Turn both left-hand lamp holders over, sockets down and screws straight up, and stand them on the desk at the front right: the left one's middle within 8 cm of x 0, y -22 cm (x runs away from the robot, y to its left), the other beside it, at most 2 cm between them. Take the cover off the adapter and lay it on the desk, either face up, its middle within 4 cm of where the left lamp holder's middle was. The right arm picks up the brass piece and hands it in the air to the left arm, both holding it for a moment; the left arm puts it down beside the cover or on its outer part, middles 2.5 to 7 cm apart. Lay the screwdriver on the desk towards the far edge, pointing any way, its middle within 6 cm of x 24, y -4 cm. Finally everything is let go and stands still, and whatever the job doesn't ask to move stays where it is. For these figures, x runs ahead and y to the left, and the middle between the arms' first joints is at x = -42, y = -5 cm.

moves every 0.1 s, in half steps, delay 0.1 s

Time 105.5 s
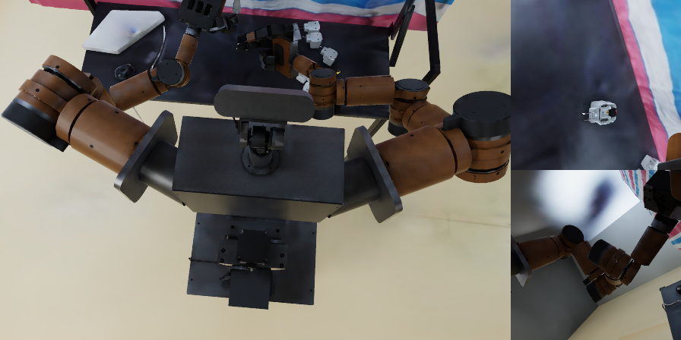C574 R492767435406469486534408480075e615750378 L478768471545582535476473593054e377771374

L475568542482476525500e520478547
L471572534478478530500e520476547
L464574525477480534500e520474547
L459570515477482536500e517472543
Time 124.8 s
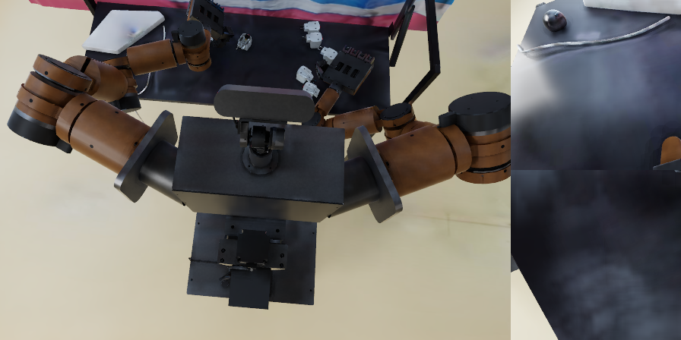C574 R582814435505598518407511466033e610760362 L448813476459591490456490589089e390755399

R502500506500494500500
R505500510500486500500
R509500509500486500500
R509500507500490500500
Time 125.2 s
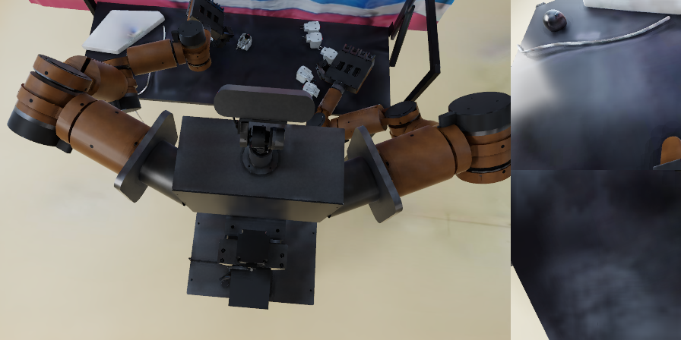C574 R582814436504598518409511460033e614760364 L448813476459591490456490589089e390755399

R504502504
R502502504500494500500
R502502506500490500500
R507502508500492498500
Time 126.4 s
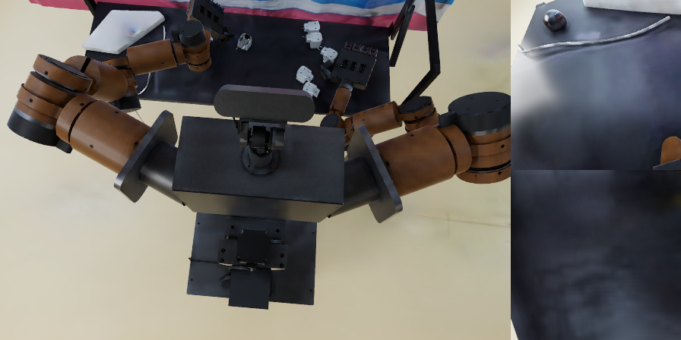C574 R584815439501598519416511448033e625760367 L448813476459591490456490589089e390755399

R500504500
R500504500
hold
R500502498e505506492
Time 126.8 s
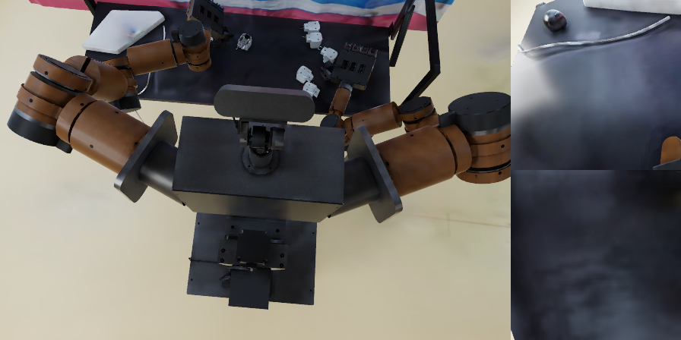C574 R584815439501598519416511448033e625760367 L448813476459591490456490589089e390755399

Re503506492
R498502498
R498500498
R498500496
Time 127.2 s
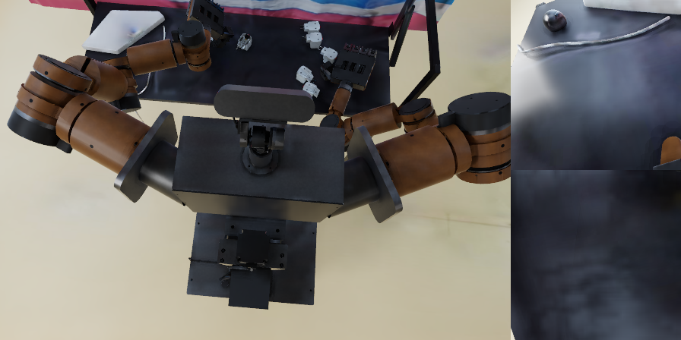C574 R584816439501598519416511448033e625760366 L448813476459591490456490589089e390755399

hold
R498502498
hold
hold
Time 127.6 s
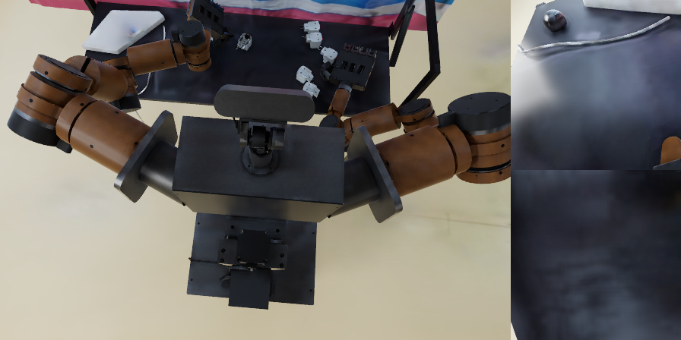C574 R584816439501598519416511448033e624761366 L448813476459591490456490589089e390755399

hold
hold
hold
hold
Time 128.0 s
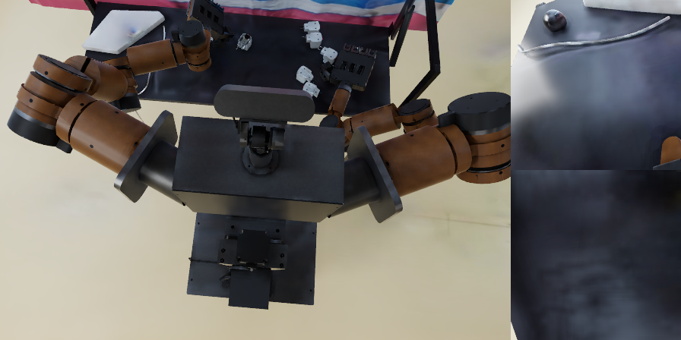C574 R584816438501598519416511448033e624761366 L448813476459591490456490589089e390755399

hold
R500496500
R500490500
R500494500
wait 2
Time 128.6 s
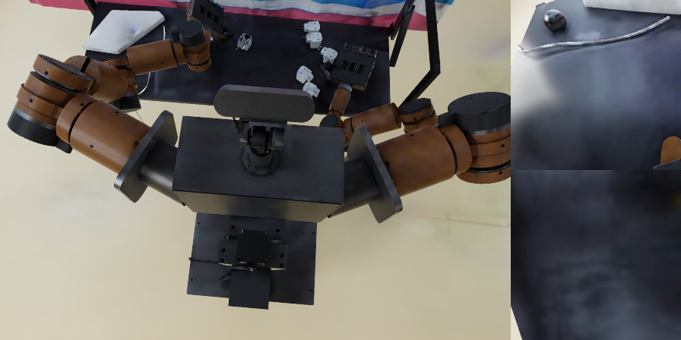C574 R584815438501598519416511448033e625761366 L448813476459591490456490589089e390755399

hold
Re510516475
Re511522463
R504504498
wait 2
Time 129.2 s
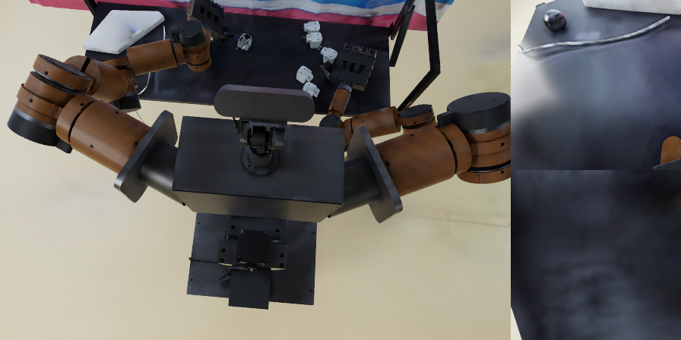C574 R583815438501598519416511447033e625763363 L448813476459591490456490589089e390755399

hold
hold
hold
R498500498498496500500
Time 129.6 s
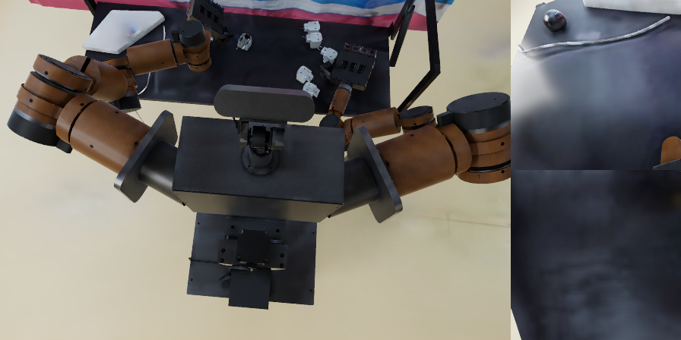C574 R584815438501598519416511448033e626763362 L448813476459591490456490589089e390755399

R496500498498492500500
R498500500498490500494
R498500500498490500494
R498500500498492500500
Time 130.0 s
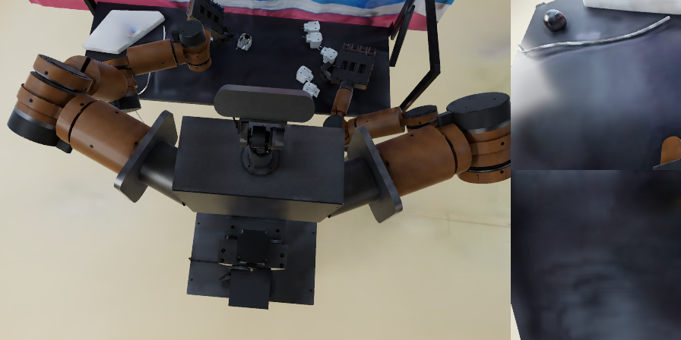C574 R583815438500599517419510442027e629763363 L448813476459591490456490589089e390755399

R498502500498492500500
R498502500498494500500
R498500500498494500500
R496500500498492500500
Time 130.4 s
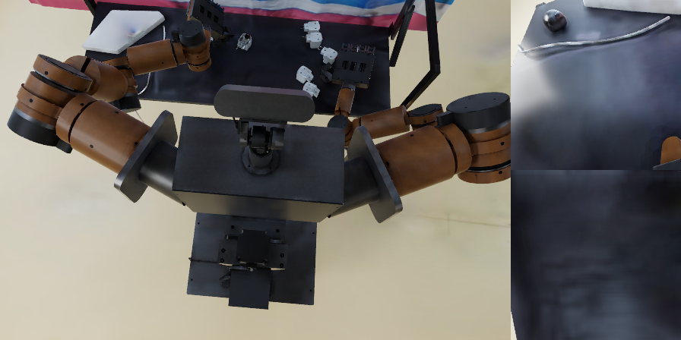C574 R582815438499599515422509438027e633762363 L448813476459591490456490589089e390755399

R496500500498492500500
R496500500498492500500
R498500500498492500500
R498500500498492500500
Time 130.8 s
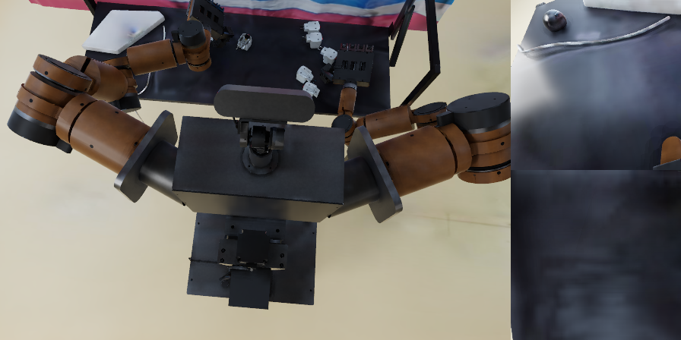C574 R581815438497599513427507433027e636761364 L448813476459591490456490589089e390755399

R498500500498494500500
hold
hold
hold
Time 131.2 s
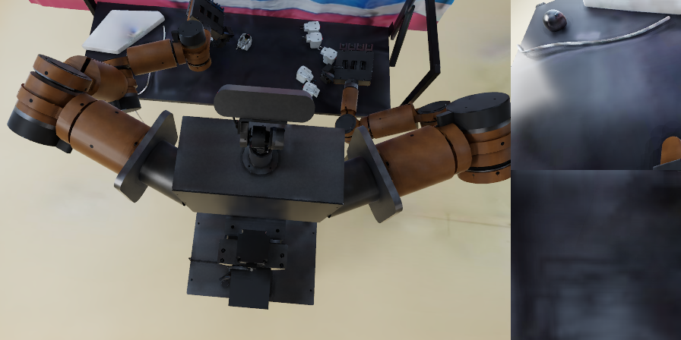C574 R581815438497599512429506430027e639760365 L448813476459591490456490589089e390755399

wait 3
R500502500
R500504500
R500504500
R502504500
R502504502
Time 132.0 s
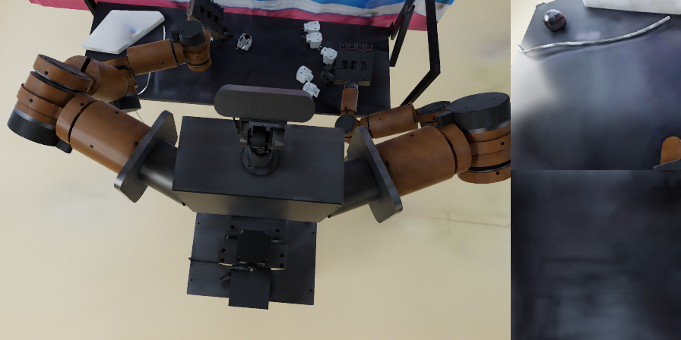C574 R581816438497599512429506430027e639761365 L448813476459591490456490589089e390755399

R500504502
R500504500
R500504500
R502504500
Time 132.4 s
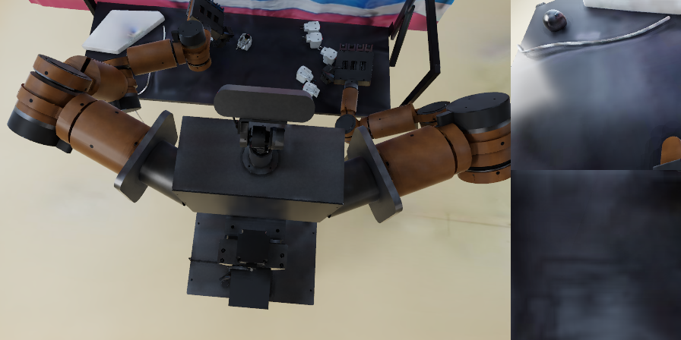C574 R581817438497599512429506430027e638761365 L448813476459591490456490589089e390755399

R502506500
R502506500
hold
hold
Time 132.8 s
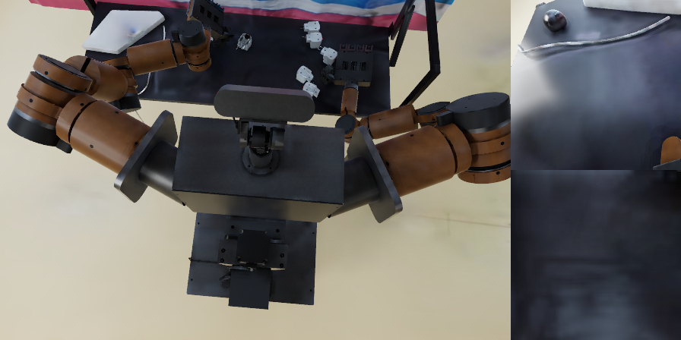C574 R581817438497599512429506430027e639761364 L448813476459591490456490589089e390755399

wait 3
R500500500500498500487
R500500500500498500487
R500502500
hold
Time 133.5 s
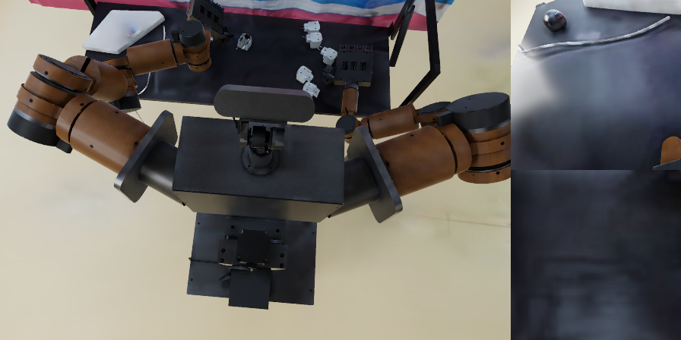C574 R581818438497599512429506430014e639761364 L448813476459591490456490589089e390755399

hold
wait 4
R500496500506500494500
R500494500513500487500
R496494498515500485500
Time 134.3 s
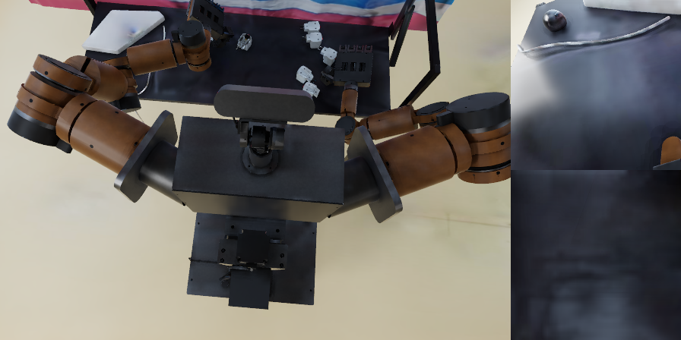C574 R581817438500599516430511430014e637761364 L448813476459591490456490589089e390755399

R496492498515500485500
R498496498510500493500
hold
hold
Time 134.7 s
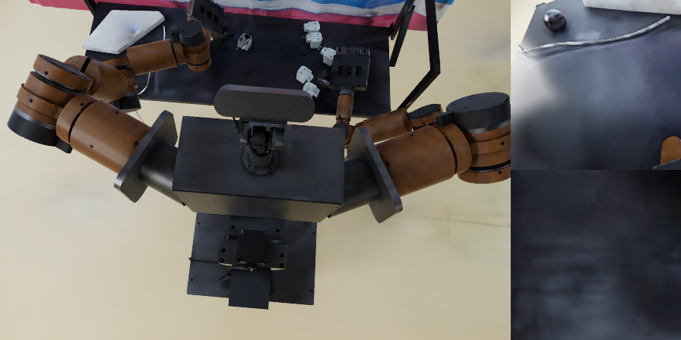C574 R581816438508597524431523431014e633762363 L448813476459591490456490589089e390755399

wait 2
R500500500502492498500
R498500500504484498500
R502500500504482498500
R504500498504482496500
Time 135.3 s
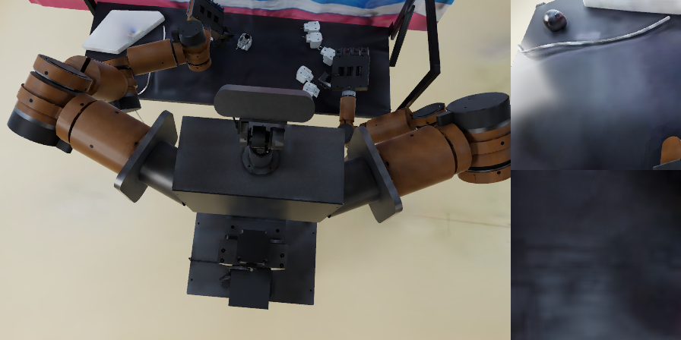C574 R580816438507596527437525426014e637762363 L448813476459591490456490589089e390755399

R504500498504484496500
R502500498504484496500
R502498500506484496500
R504498502506486498500
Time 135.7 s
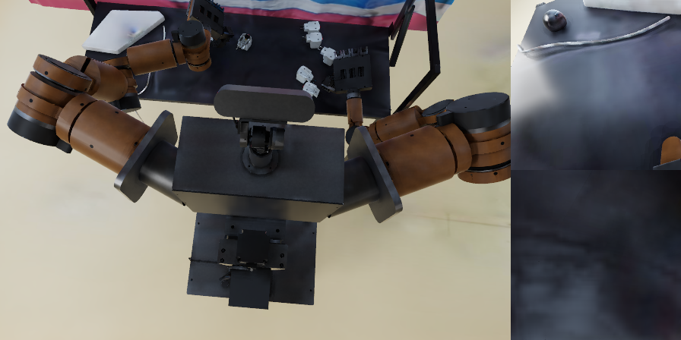C574 R580816437506595530448529420014e643760365 L448813476459591490456490589089e390755399

R504500500506486498500
R504498500506484496500
R504498500506486496500
R504498500508486497500
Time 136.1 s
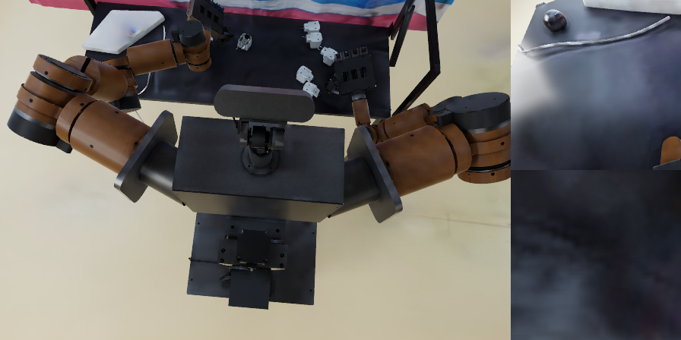C574 R581816437504594535459534415014e648757366 L448813476459591490456490589089e390755399

R502500502504492498500
R504500502
hold
hold
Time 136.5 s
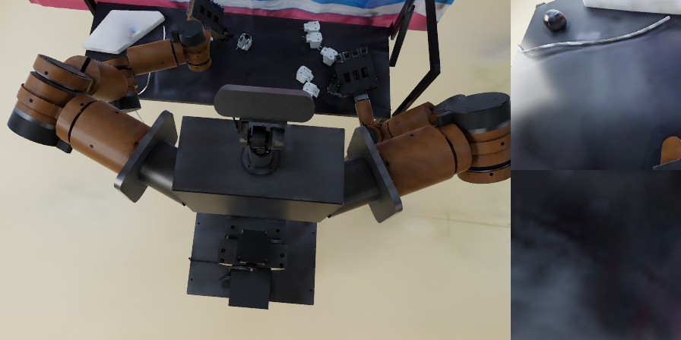C574 R581815437504593537463536414014e650756367 L448813476459591490456490589089e390755399

hold
R500496500
R500492500
R500494500490502507511
R502498500479504512511
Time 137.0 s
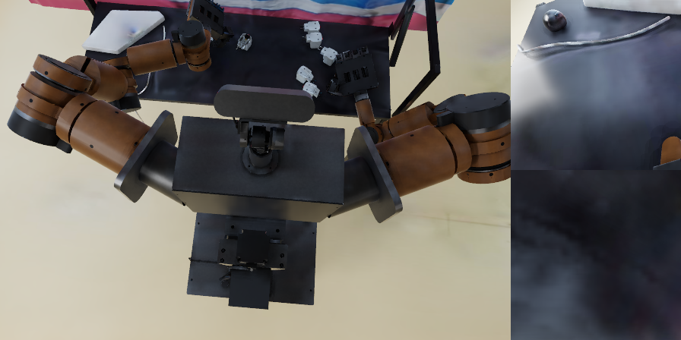C574 R581815437503593536463534414018e651756367 L448813476459591490456490589089e390755399

R504500500477506514500
R504500500477506514500
R504500498477504512500
R504500498477504514500
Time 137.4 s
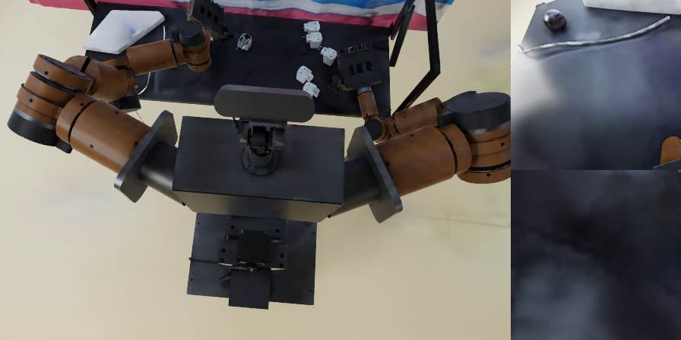C574 R582815436494598518457514411025e656753368 L448813476459591490456490589089e390755399

R502500500489504507500
hold
hold
hold
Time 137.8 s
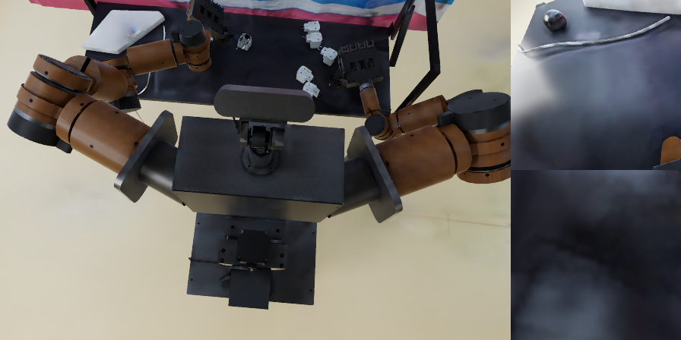C574 R582815436490599511455506411025e658751369 L448813476459591490456490589089e390755399

hold
R500502502500502500500
R500504502500504500500
R500504500500504500500
R500504500500506500500
R502504502
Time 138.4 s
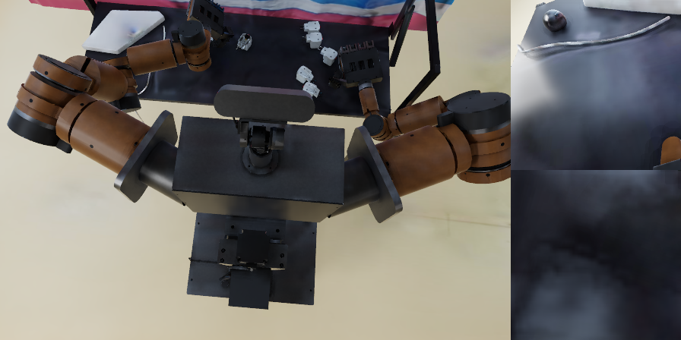C574 R582816436491599512452506412025e657752369 L448813476459591490456490589089e390755399

R500504500500504502500
R500504500
R500506502
R502506502
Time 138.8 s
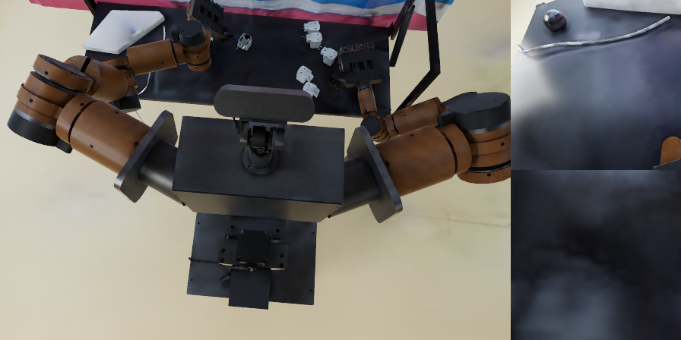C574 R582816437490599512450506414025e656753368 L448813476459591490456490589089e390755399

R502504500
R502504502500502500500
R500504502
hold
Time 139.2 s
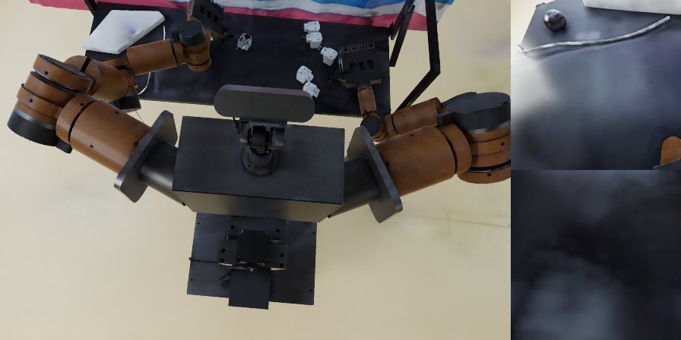C574 R583817437490599512450506414025e655753368 L448813476459591490456490589089e390755399

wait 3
R500502498
R500502496
hold
hold
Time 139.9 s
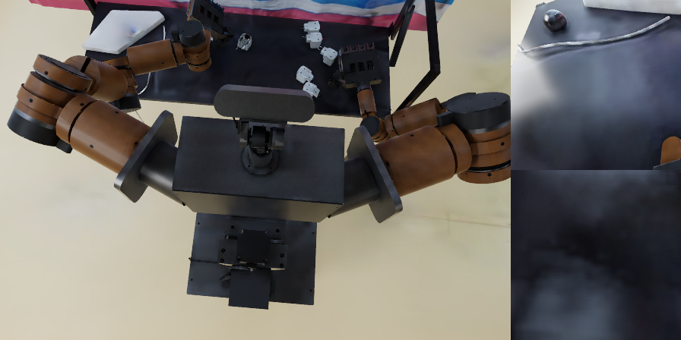C574 R583817437490599512449506414025e655754368 L448813476459591490456490589089e390755399

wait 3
R498502500500502498484
R498502500500502498484
hold
hold
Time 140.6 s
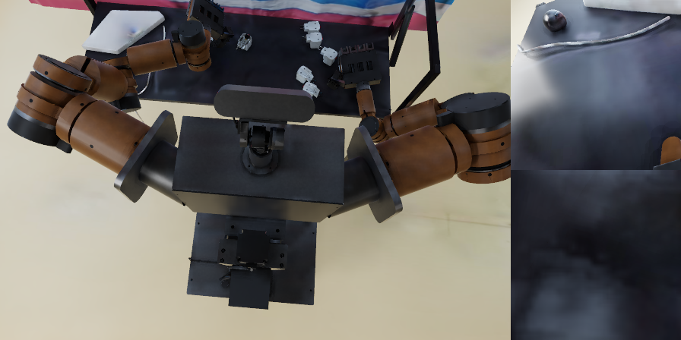C574 R582818436491599512449506414005e654754368 L448813476459591490456490589089e390755399

hold
hold
hold
hold
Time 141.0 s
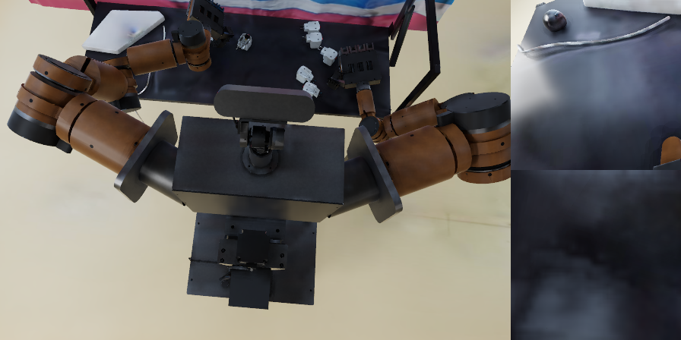C574 R582818436491599512449506414005e654754368 L448813476459591490456490589089e390755399

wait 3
R500494500
R500488500
R502490500490494501515
R502494502482490499515
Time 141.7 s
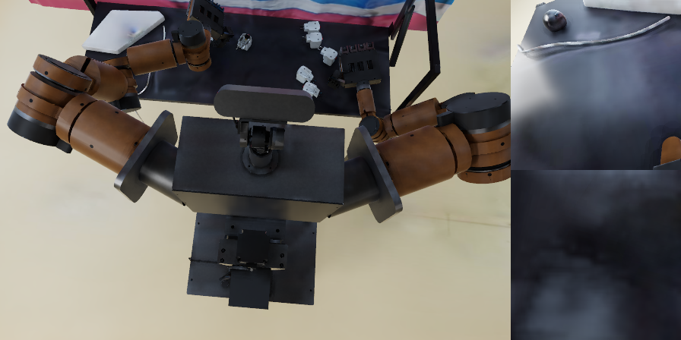C574 R582817436491599510450504414011e656753368 L448813476459591490456490589089e390755399

R504494506482492497500
R502498506482492499500
R502498504490496501500
R502496502
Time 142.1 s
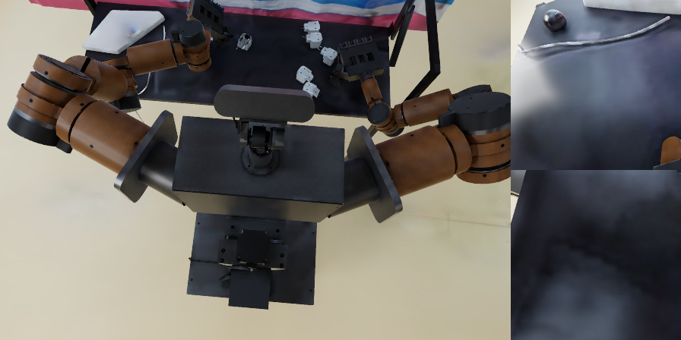C574 R583816437491600496455493411021e662747371 L448813476459591490456490589089e390755399

hold
hold
hold
R500502502
R500504502
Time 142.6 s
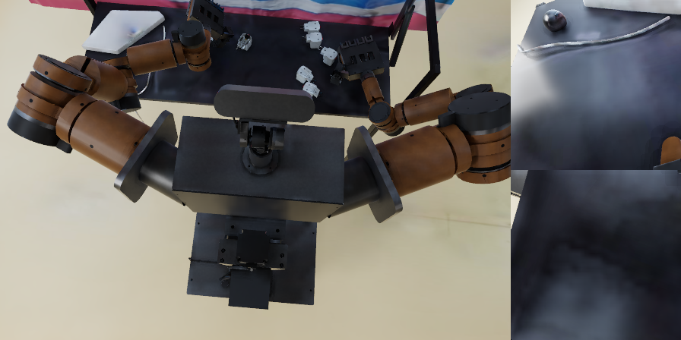C574 R583816437491600496455492411021e662747371 L448813476459591490456490589089e390755399

R500504500
R500506500
R500506500
R502506500
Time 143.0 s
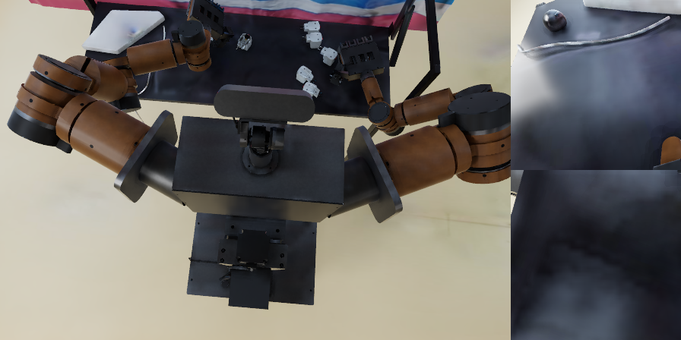C574 R583817437491600496455492411021e662747371 L448813476459591490456490589089e390755399

hold
R500504500
R500504500
hold
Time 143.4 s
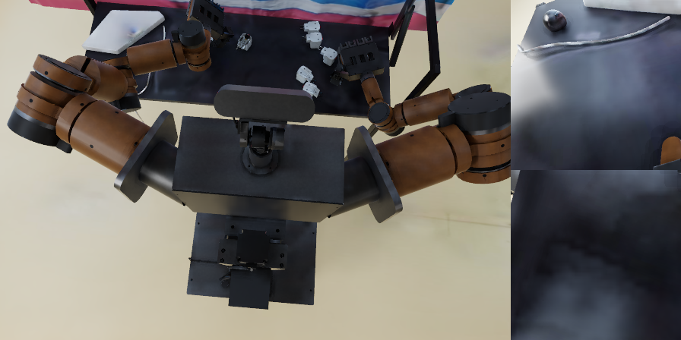C574 R583817437491600496455492411021e662747371 L448813476459591490456490589089e390755399

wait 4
R500502500
R502500500508500495500
R504498498517500491500
R504498496519500490500
R504498498517500491500
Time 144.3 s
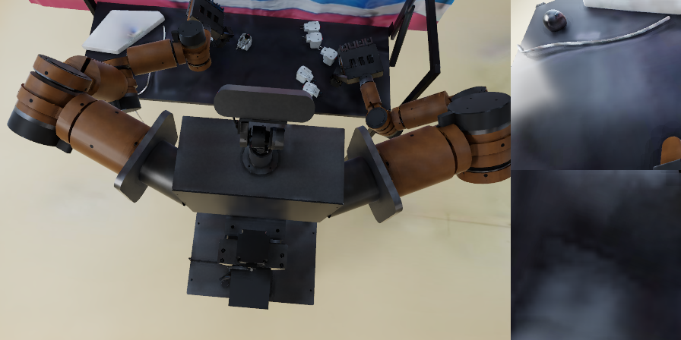C574 R584817437496600505455502411021e660749370 L448813476459591490456490589089e390755399

R504498498517500491500
R504498498517500491500
R504498496517500491500
R502498496517500491500
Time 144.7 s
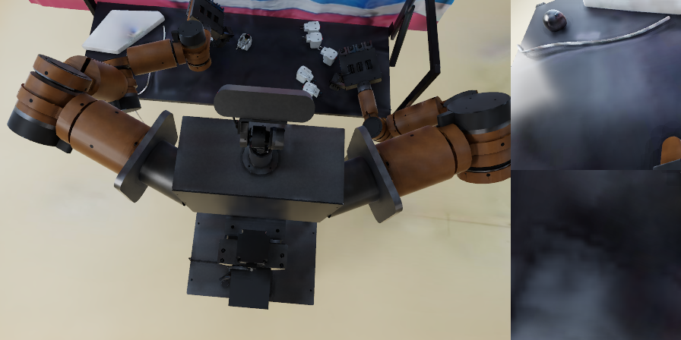C574 R585816437503598519456518412021e656752369 L448813476459591490456490589089e390755399

R500500498508498495500
hold
hold
hold
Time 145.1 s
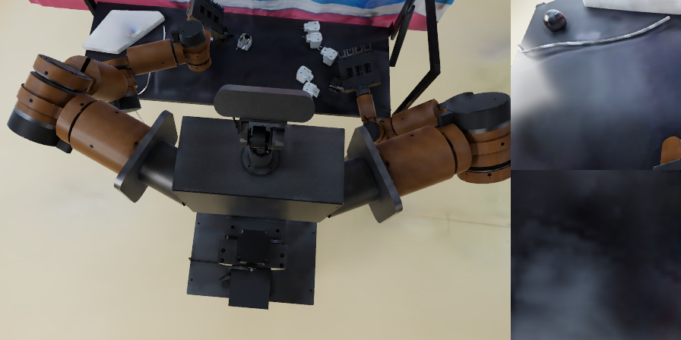C574 R585816436506597524457524413021e654754368 L448813476459591490456490589089e390755399

hold
R502500500508500495500
R504498498513500493500
R502500496512500495500
R502500498515500493500
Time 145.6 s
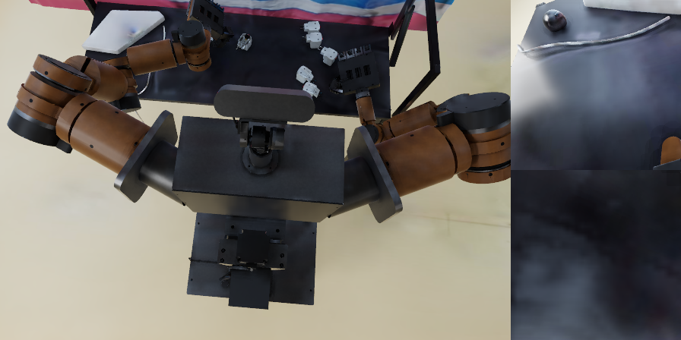C574 R585816436509595530458531415021e652756367 L448813476459591490456490589089e390755399

R504498498519500490500
R502500496510500493500
hold
hold
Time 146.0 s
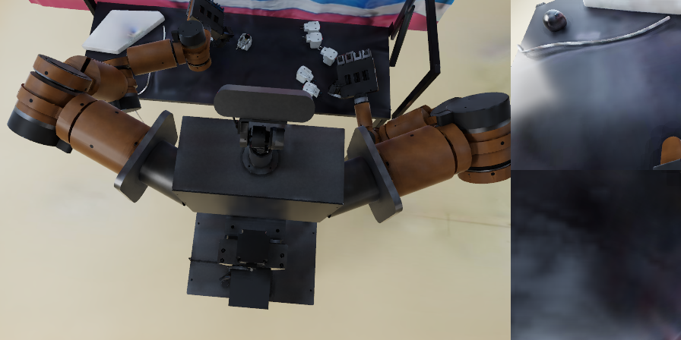C574 R586816436514591539460541418021e649758365 L448813476459591490456490589089e390755399

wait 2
R498494498
R496488494
R500492496496508506506
R502496500493516513506
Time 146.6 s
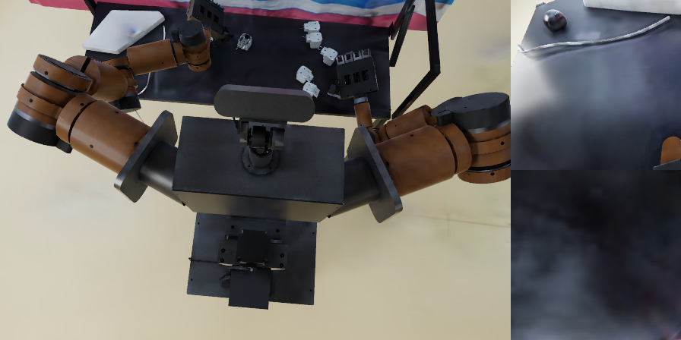C574 R586814435514591538458540419023e648758365 L448813476459591490456490589089e390755399

R500498500491518513500
R500498500491518513500
R500498498491518513500
R500498498489518513500
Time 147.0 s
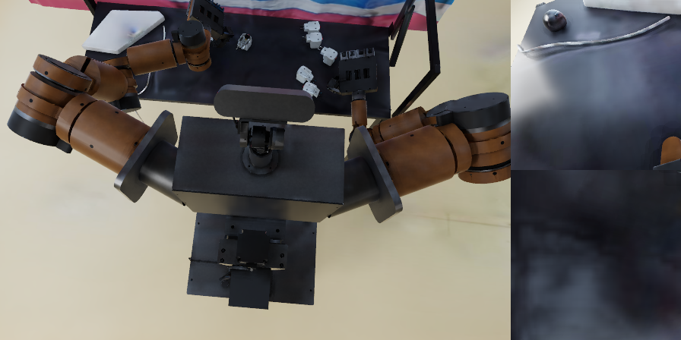C574 R586814435510595530444530423027e645760364 L448813476459591490456490589089e390755399

R498498500491518515500
R500500502491520513500
R500502502491518513500
R500502502491518515500
